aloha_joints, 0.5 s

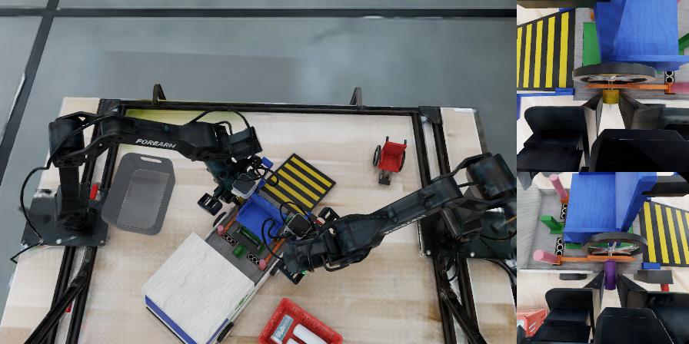R joints 19 105 61 -28 24 52, -46 -79 62, 30 40 -87, 79 -61 -1, 16. L joints 18 112 73 -37 18 51, 60 60 61, -23 -31 -92, -80 60 0, 21. Camera -309 -5 1013, 42 2 -91, 3 -100 -1
[0.319, 1.949, 1.269, -0.647, 0.317, 0.889, 0.26, 0.339, 1.828, 1.065, -0.489, 0.422, 0.903, 0.20]

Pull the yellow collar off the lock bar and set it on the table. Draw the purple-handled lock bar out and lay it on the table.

[0.381, 1.900, 1.204, -0.654, 0.328, 0.955, 0.00, 0.340, 1.828, 1.065, -0.488, 0.422, 0.903, 0.00]
